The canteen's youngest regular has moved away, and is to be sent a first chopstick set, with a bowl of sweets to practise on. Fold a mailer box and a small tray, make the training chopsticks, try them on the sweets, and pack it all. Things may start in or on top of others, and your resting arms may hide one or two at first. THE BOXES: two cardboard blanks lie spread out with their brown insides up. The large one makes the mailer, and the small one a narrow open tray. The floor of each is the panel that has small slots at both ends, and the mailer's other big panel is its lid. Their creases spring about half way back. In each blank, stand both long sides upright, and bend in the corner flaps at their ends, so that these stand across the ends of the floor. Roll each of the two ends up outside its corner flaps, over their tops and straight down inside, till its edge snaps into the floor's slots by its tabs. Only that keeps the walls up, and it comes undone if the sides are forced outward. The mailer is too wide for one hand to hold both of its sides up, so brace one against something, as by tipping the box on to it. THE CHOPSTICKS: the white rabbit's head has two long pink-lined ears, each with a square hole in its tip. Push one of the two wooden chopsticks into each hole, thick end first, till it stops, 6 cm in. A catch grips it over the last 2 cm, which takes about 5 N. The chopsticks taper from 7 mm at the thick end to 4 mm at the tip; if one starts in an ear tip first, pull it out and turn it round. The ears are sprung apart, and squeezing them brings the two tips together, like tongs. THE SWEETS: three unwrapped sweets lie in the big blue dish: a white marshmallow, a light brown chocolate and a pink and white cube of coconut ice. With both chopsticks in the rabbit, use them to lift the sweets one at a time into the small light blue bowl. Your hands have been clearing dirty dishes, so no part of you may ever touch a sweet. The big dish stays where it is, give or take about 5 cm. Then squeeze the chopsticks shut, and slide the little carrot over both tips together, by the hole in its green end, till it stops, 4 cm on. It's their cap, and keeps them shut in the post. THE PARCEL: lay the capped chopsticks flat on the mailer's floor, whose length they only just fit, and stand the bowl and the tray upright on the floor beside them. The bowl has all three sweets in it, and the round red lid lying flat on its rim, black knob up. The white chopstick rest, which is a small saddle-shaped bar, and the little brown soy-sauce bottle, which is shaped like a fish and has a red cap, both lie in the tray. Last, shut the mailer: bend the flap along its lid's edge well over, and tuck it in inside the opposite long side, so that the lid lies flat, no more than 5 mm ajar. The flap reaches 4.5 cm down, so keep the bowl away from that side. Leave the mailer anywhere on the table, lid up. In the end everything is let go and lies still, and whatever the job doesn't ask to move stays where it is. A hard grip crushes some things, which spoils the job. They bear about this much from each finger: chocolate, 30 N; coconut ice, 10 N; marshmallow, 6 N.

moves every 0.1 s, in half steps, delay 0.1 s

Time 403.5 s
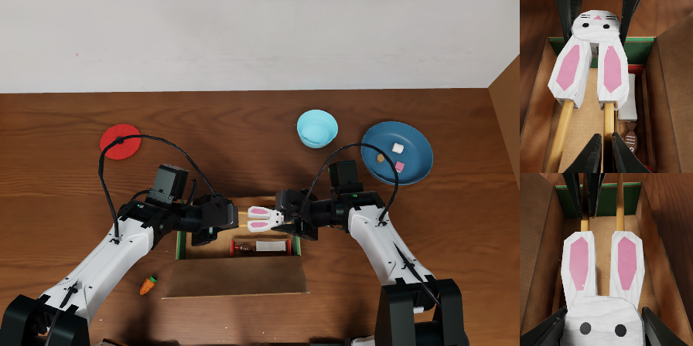C565 R508694308417555505507500600044 L487693305579561505505502400007

R463468480499486521490 L549472479494518480494
R463468480499486521490 L548472477493518479494
R465468482499488521490 L545472477494518477494
R465468482499488521490 L544472479496518479494
R463468480499486521490 L542472477496518479494
R463468480499486521490 L542472477496518479494
R463468480499486521490 L542474477494518480494
R463468480499486521490 L542472477496518479494
R462468482499486521490 L542472477496518479494
R463468480499486521490 L542472477496518479494
R463468483499488521490 L542476477494518480494
R463468483499488521490 L541476476494518480494
R463468483499488521490 L541478476494518480494
R465466485499488521490 L541480476493518482494
R463466483499488521490 L541480476493518482494
R463466483499488521490 L541480476493518482494
R463468483499488521490 L541480476493518482494
R463466483499488521490 L541480476493518482494
R463466483499488521490 L541480476493518482494
R465466485499488521490 L541480476493518482494
R463468483499488521490 L541480476493518482494
R463466483499488521490 L541480476493518482494
